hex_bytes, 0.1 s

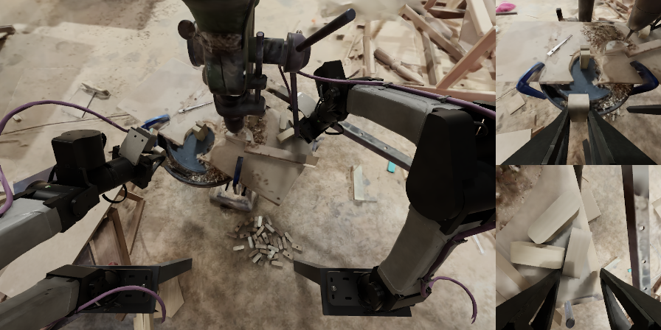R 186 593 336, -15 97 19, 75 -2 67, 55. L -235 524 216, 39 69 61, 85 -2 -53, 22. Camera 612, 1 94 35, 100 -1 0

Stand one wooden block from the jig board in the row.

80080080080080080064980784A8737F386E803DFA
